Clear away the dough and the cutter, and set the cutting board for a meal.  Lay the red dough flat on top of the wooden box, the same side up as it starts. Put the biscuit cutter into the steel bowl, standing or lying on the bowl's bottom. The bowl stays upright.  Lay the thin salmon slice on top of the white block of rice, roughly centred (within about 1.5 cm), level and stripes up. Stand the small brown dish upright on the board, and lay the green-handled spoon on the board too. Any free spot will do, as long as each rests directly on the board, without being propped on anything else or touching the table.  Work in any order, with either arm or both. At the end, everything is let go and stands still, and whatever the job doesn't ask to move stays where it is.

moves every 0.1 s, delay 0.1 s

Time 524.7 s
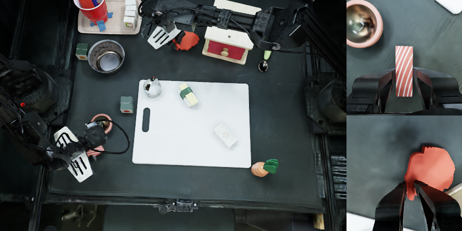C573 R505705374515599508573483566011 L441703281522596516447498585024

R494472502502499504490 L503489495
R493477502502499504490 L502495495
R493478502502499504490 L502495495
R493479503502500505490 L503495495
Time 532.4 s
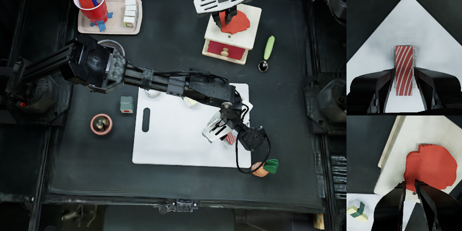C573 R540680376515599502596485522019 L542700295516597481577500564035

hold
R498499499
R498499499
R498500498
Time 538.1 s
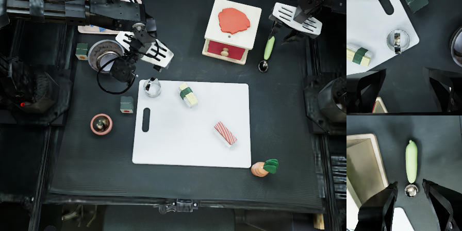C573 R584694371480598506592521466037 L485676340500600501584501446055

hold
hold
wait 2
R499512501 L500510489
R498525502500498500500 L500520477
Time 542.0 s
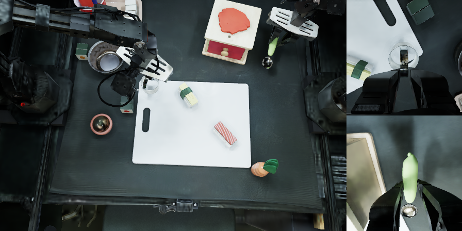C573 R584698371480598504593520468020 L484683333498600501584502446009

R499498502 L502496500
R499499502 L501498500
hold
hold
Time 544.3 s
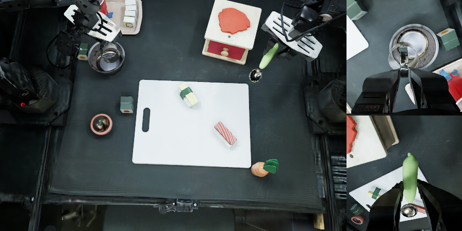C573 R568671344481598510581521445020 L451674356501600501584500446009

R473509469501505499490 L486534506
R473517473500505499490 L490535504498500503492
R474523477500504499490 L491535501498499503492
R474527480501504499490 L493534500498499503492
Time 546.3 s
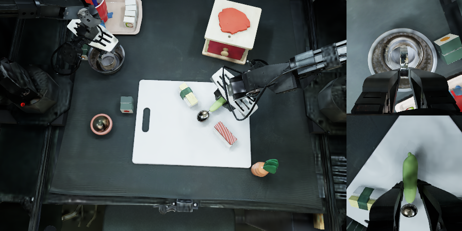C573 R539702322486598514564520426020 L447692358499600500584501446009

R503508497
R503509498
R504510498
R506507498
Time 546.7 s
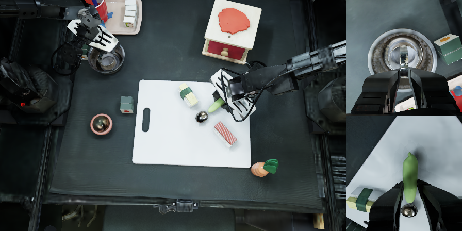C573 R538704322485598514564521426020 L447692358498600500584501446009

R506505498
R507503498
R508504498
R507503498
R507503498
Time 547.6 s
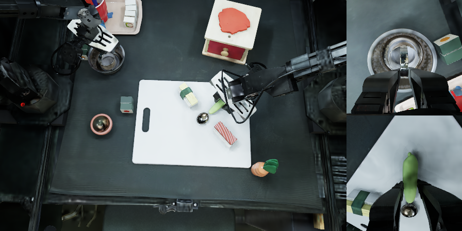C573 R539705321486598514565520427020 L447692358498600500584501446009

hold
R500499499500500500518 L500500499500500499529
R501500499500501500518 L500500500500500500529
R500500499500500500514 L500499500500500500521
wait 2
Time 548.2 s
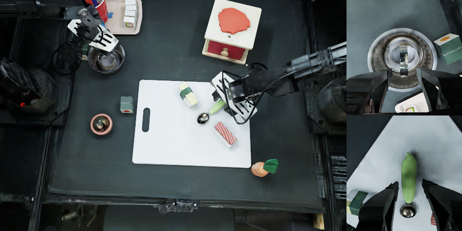C573 R540706321486598514565520427036 L447692359499600500584501446036

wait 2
R501482500 L500482498
R504465498 L499464495
R514461498500500501526 L500468482500502497510
R520465498500500502526 L500481469499504496510
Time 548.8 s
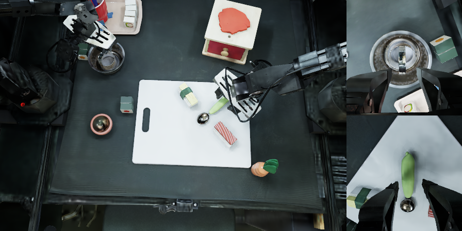C573 R542699321487598515565520427042 L445686357498600499584501446038

R526474499500500501514 L500493461498507496506
R531480499 L497500458497507497500
R533481500 L496503457497506497500
R534482500 L496505458498506497500
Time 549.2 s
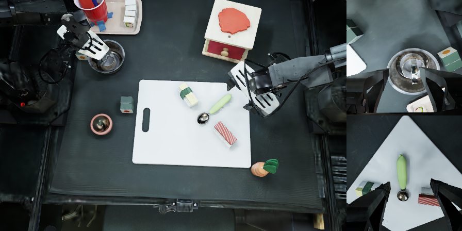C573 R551689320485598515564521426061 L445682345503600498581496441046

R531485500 L496508458497506497500
R528487499 L496509458497507497500
R526489500 L496509460497507498500
R517495500 L495511459497507497500
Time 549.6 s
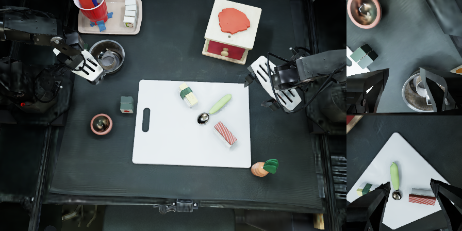C573 R561682321484598515564522426061 L443685331506600494576492436046

R508500499 L496512461497506497500
R502502499 L497511465497506498500
R500503499 L497509473498505499500
R501504499 L497508478498504499500
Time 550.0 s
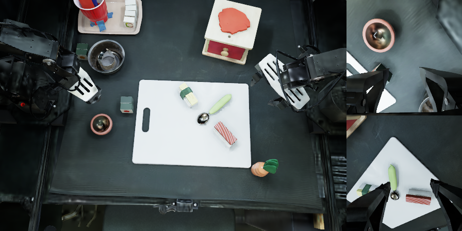C573 R564680321484598515564522426061 L442688319509599491571487431046

R501504499 L497507481499503499500
R500503499 L497506484
R500502500 L498506486499502499500
L498506489
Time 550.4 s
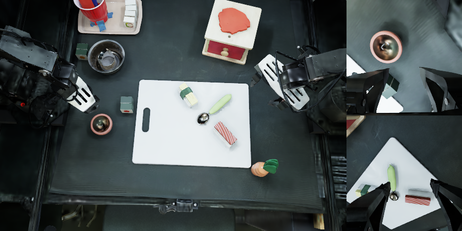C573 R564681320485598515565521427061 L441690313511599490569485429046

L498505490499502500500
L497505489
L497505490
L497505491499502501500
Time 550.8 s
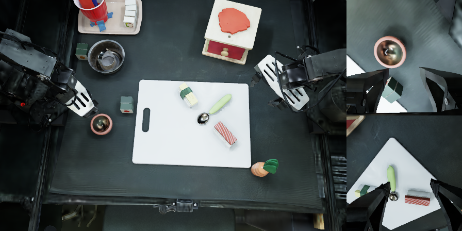C573 R564681320485598515565521427061 L441691310512599488567483428046

L498504494
L499504496
L499503497
L498503497
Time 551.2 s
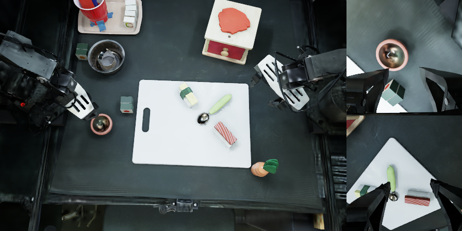C573 R564681320485598515565521427061 L441691309512599488567483428046

L498503498
L498503498
L499502498
L499501498
hold
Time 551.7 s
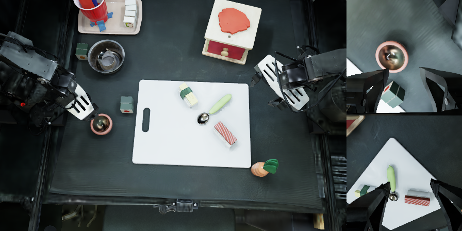C573 R565681320485598515565521427061 L440692308511599488566483427046

hold
hold
L501515499
L501529499
L502524499
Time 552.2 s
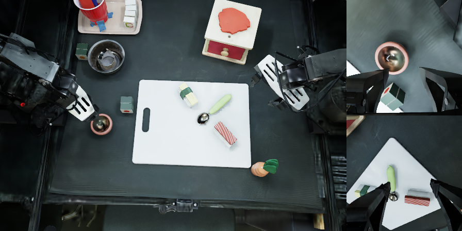C573 R565681320485598515565521427061 L441695308511599487567483427046

L501517499
L501514499
L500513499
L499512500
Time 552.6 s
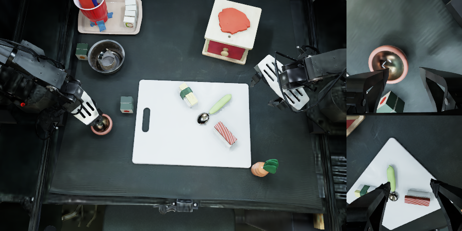C573 R565681320485598515565521427061 L441701308511599487567483427046

L499507500
L500503500
hold
hold
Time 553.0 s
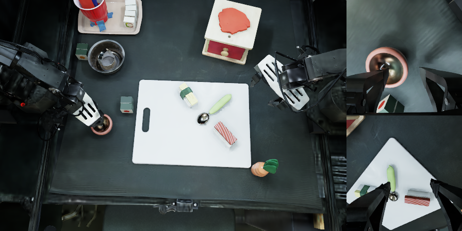C573 R565681320485598515565521427061 L441704307511599487567483427046

hold
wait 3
L499500500500500500460
L500500500500500500460
L501499500500500499468
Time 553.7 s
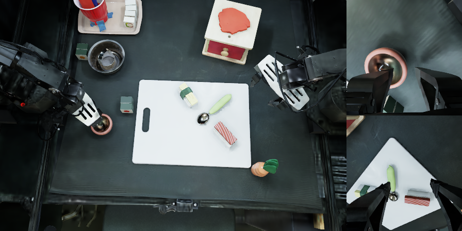C573 R565681320485598515565521427061 L441704308511599487566484427022

L500500500500500500488
L500499500500500500491
L500499500500500500491
L500499500500500499491
L501490500
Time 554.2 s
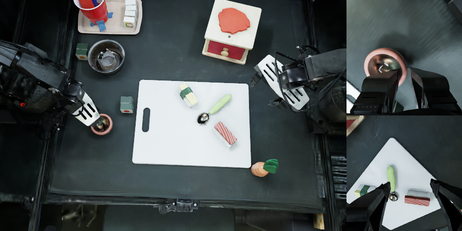C573 R565681320485598515565521427061 L441704308511599487566483427010

L501481500
L501476500
L503474499
L504482498
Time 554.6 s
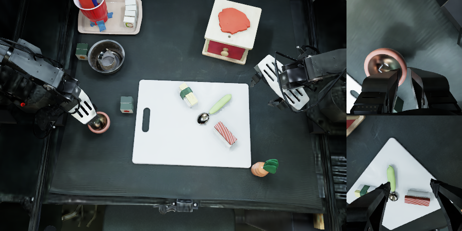C573 R565681320485598515565521427061 L440698308511599488566484426010

L504490498
L505495498
L505497499
L505497499
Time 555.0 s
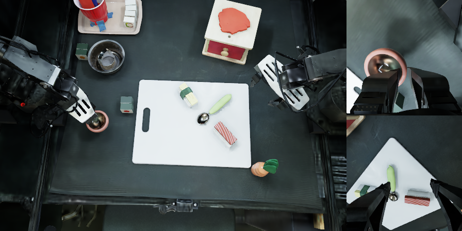C573 R564681320485598515565521427061 L440696308511599488566484426010

L503498500
L502498499
hold
hold
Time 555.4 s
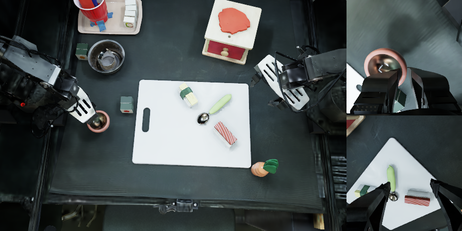C573 R564681320485598515565521427061 L441695308512599488566483427010

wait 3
L512500491
L523500482
L527499478
L530498477
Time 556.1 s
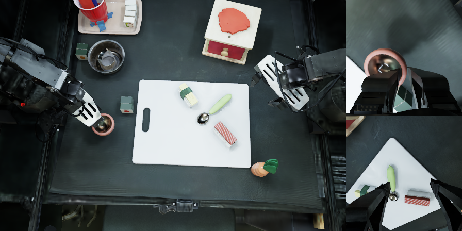C573 R564681320485598515565521427061 L446695304511599488567484427010

L534498478
L536497478
L526497484
L528498489
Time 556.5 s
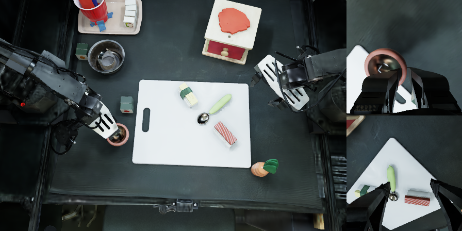C573 R564681320485598515565521427061 L457694297511599488567484427010

L533497490
L539496491
L528497495
L530497501
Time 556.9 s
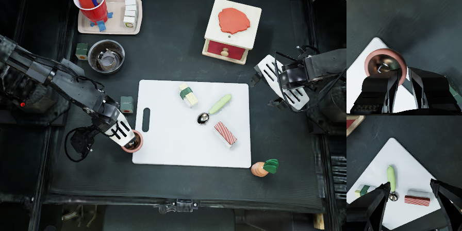C573 R564681320485598515565521427061 L468694292511599488566484427010

L534496504
L536495506
L531495506
L523500504
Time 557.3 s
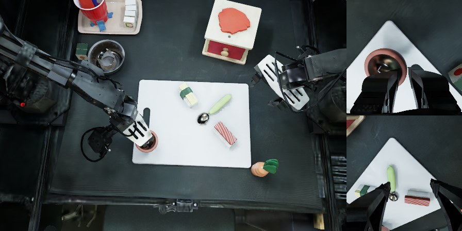C573 R564681320485598515565521427061 L479694293510599488566484427010

L516506503
L513506503
L511504503
L509502503
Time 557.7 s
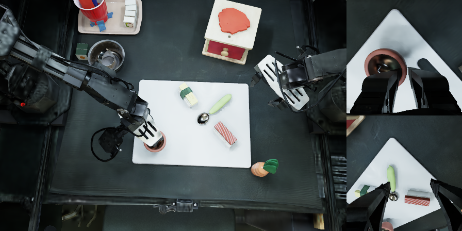C573 R564681320485598515565521427061 L483697293510599488566485427010

L507502502
L504503502
L503504502
L502504502
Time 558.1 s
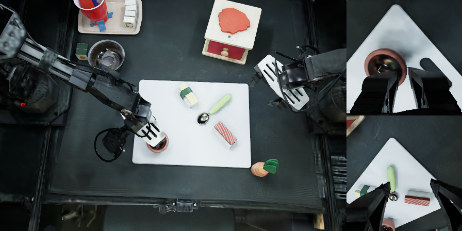C573 R564681320485598515565521427061 L485699293510599488566484427010

L501502503
L499500503
L499498503
L499498503
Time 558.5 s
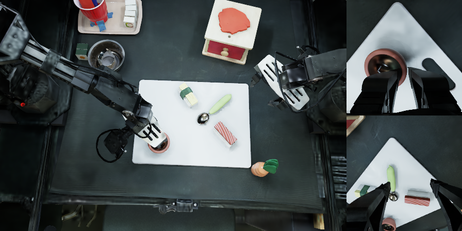C573 R564681320485598515565521427061 L486701293511599488566484427010

L498498504
L498498504
L499497503
L500497502
L500496500
L501497500
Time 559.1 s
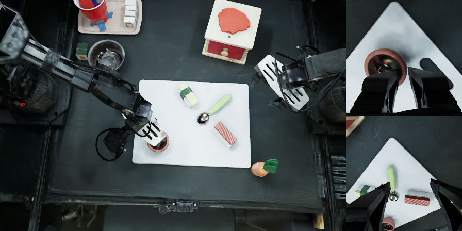C573 R564681320485598515565521427061 L485701294510599488566484427010

L501497500
hold
hold
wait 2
L500500500500500500521
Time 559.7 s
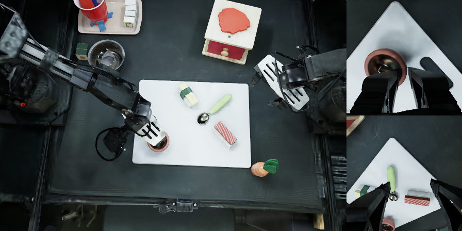C573 R564681320485598515565521427061 L485700294511599488566483427010

L500500500500500500521
L500500500500500500516
hold
hold
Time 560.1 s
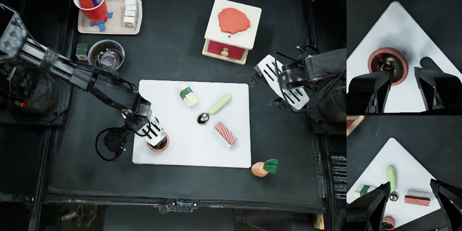C573 R564681320485598515565521427061 L485700294511599488566483427029

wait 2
L498484501
L497467502
L483462507500500500533
L471465511500499499533
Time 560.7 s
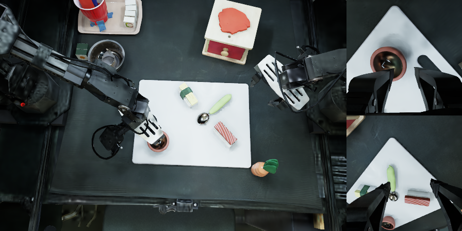C573 R564681320485598515565521427061 L484694294511599487566484426036

L464475513500499500519
L466484512
L471491510
L477495508
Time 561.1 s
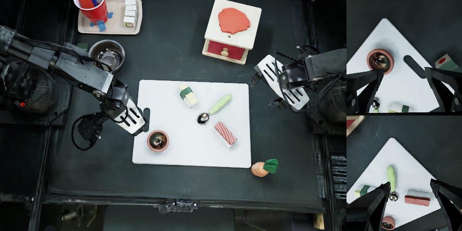C573 R564681320485598515565521427061 L473684298512598487566482427061

L480497506
L484499506
L487500505
L489501504
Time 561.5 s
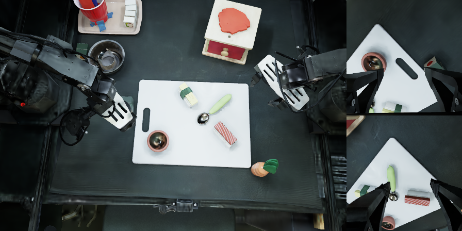C573 R564681320485598515565521427061 L467681300512598487566482427061

L490501503
L491501503
L491501503
L491501503
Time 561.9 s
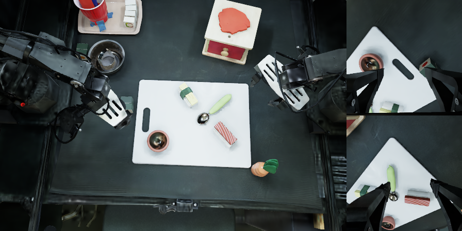C573 R564681320485598515565521427061 L464680301513598487566482427061

L493502502
L497504501
L498505501
L498505501
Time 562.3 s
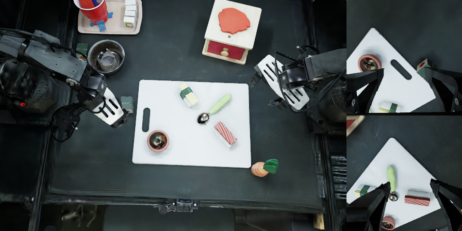C573 R564681320485598515565521427061 L462679302513598487566482427061

L498505500
L498505501
L499505501
L499504500
L500503500
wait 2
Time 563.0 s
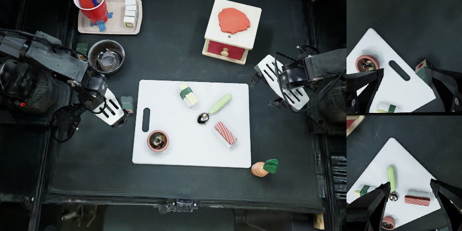C573 R564681320485598515565521427061 L462680302511599487566483427061

hold
hold
hold
hold
